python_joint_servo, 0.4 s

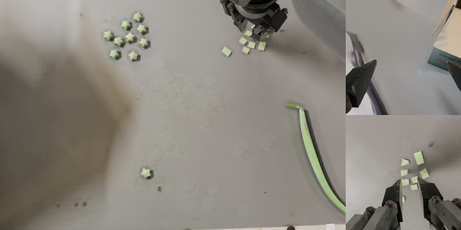R joints -12 45 -44 81 147 -16 70, 459 -242 28, 0 0 -100, -57 -82 0, 23. L joints 103 -46 -87 -86 -25 11 74, 289 580 254, 71 -39 -59, -47 -88 1, 88. Camera 146 -197 857, 21 8 -97, 3 -100 -8
right.servo_j([-0.215, 0.788, -0.762, 1.417, 2.558, -0.281, 1.228])
right.gripper.move(0.023)
left.servo_j([1.800, -0.798, -1.526, -1.495, -0.439, 0.189, 1.299])
left.gripper.move(0.088)

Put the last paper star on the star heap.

right.servo_j([-0.256, 0.755, -0.779, 1.617, 2.541, -0.169, 1.277])
right.gripper.move(0.025)
